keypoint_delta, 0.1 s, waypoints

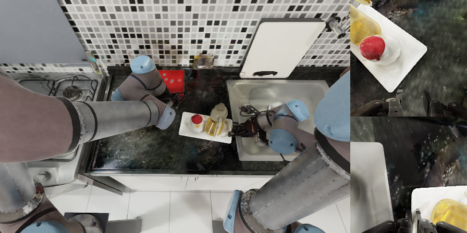R 259 788 339, -49 86 9, -85 -50 16, 8. L -21 738 433, 32 95 -6, -85 26 -46, 34. Camera 948, -1 87 48, 100 1 0

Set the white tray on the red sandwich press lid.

R500500501493496499506504496 L496523479532495520529478469
